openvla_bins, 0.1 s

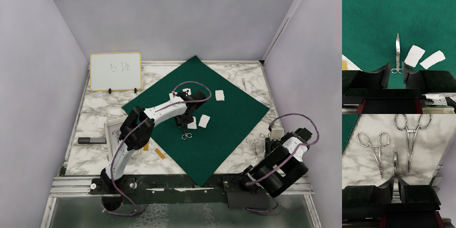R 475 210 947, -2 20 98, 100 0 2, 14. L 60 48 1016, -12 19 97, 94 -28 17, 36. Camera 950, 0 -49 -87

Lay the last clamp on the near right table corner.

128 128 128 128 128 128 0 128 128 128 128 128 128 106
